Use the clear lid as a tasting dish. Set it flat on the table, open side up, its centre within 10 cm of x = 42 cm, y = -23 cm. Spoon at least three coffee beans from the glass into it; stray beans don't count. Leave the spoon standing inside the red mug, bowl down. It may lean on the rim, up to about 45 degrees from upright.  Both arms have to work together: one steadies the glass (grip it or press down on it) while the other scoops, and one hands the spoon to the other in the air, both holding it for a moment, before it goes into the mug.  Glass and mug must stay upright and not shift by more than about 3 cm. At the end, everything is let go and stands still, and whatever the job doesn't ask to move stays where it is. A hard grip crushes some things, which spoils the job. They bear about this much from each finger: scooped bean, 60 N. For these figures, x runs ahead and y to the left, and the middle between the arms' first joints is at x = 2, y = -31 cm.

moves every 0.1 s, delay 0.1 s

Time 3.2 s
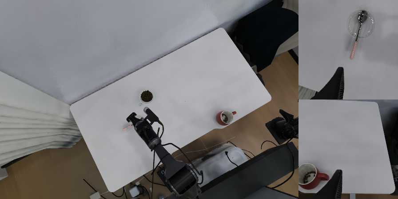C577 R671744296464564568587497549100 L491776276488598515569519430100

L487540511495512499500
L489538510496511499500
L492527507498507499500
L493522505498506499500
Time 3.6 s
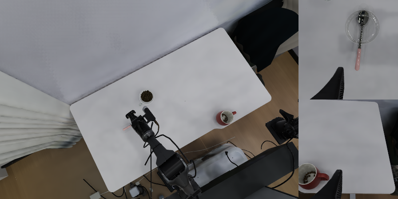C577 R671744296464564568587497549100 L487789278492599510559513420100

L494520505498505499500
L495519504499505499500
L496517503499504499500
L496514503499503499500
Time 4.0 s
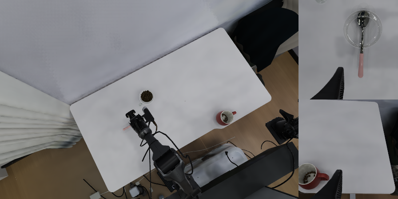C577 R671744296464564568587497549100 L486796279493599508554510416100

L496511503
L497510503500502499500
L497510503
L497509503500502500500
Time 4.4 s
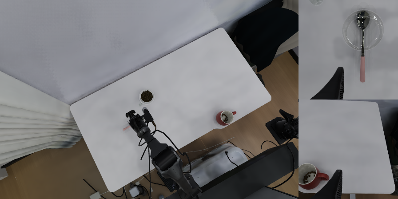C577 R671744296464564568587497549100 L485800279494600507551509415100

L497509503500502500500
L497506502
L498503502
L498501502
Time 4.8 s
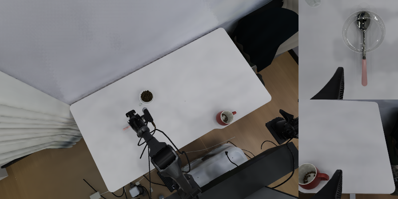C577 R671744296464564568587497549100 L485802280495600506549508413100

L498501502
L498501501
L499501501
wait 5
L491512501500500500460
L482524501500500500460
